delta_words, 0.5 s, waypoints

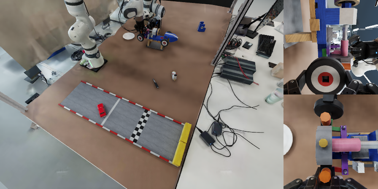R -13 729 1228, 10 97 24, 93 0 -38, 23. L 49 760 1363, -48 -1 -88, 1 -100 1, 76. Camera 869, -1 83 56, 100 2 0

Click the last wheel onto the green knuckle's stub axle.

R down 1 near 1 tipaway 0 close 23 L left 8 up 6 near 12 tipnear 1 ccw 3 tipright 3 close 39
